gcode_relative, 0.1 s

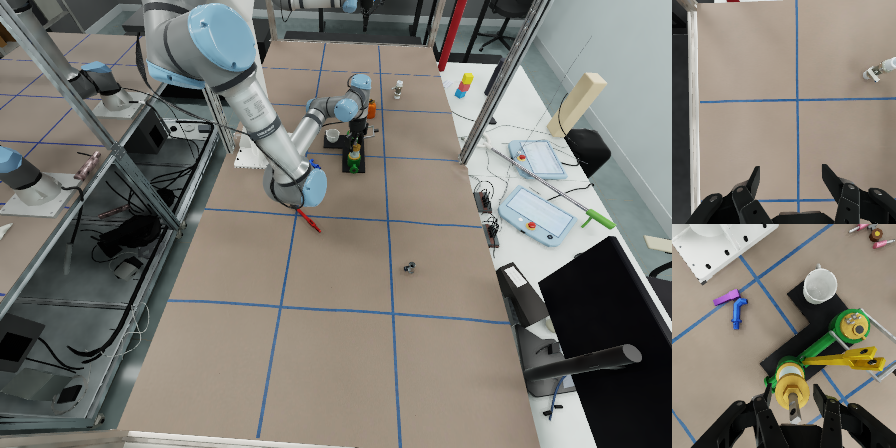R 446 -73 115, 0 0 -100, 61 79 0, 66. L 478 843 246, 0 4 -100, -2 -100 -4, 87. Camera 402 -1118 1009, -2 56 -83, 100 6 1

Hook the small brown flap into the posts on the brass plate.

T1 G91 G1 X0.3 Y0.1 Z5.8 A0.0 B0.0 C0.0 S65.6
T2 G91 G1 X0.0 Y0.0 Z0.0 A0.0 B0.0 C0.0 S87.1
